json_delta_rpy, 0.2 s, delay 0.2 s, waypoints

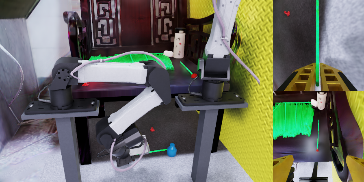R 274 -278 657, 50 -1 -87, -3 -100 -1, 94. L 119 27 54, 60 -32 -74, -80 -17 -58, 4. Camera -581 75 638, 92 -10 -39, -11 -99 0

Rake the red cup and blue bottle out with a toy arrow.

{"right": {"position": {"x": 0.1, "y": 0.0, "z": 0.2}}, "left": {"position": {"x": -44.4, "y": -19.1, "z": 10.0}, "rotation": {"roll": 1.3, "pitch": 1.1, "yaw": -9.3}, "grip": 0.00}}
